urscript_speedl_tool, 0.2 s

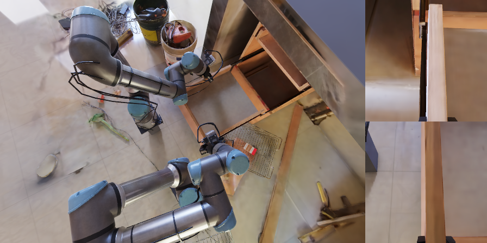R 139 789 109, -15 93 34, 88 -4 48, 18. L 189 865 547, 49 84 25, 49 -3 -87, 19. Camera 1309, 1 96 27, 100 -1 0

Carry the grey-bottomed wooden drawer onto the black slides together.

speedl(in_tool([0.001, 0.042, 0.000, 0.00, 0.00, 0.00]), a=5) # right
rq_move(254) # right
speedl(in_tool([0.033, 0.004, 0.022, 0.00, 0.00, 0.00]), a=5) # left
rq_move(255) # left
